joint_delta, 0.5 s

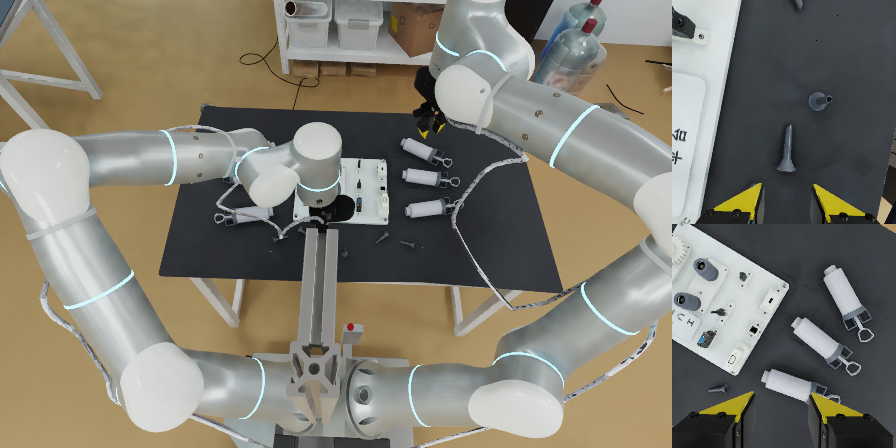R joints 49 -30 -22 97 -27 10 11, 608 -215 307, 1 1 -100, 50 -86 0, 33. L joints -20 -41 3 109 49 30 25, 415 59 92, 0 1 -100, -99 -16 0, 30. Camera -95 20 1034, 49 0 -87, 4 -100 3

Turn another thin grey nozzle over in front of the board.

R501499500499500498501501 L504500502501502503501499
